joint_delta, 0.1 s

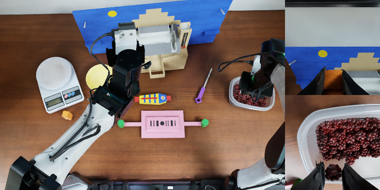R joints -14 102 76 -61 0 4, 330 -325 100, 6 -2 -100, -28 -96 0, 19. L joints -33 84 61 11 -38 -6, 432 96 314, 98 11 -17, 11 -99 0, 22. Camera 29 38 895, 35 1 -94, -1 -100 -1

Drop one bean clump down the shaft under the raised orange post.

R543457485527513559493 L500500500500500500478
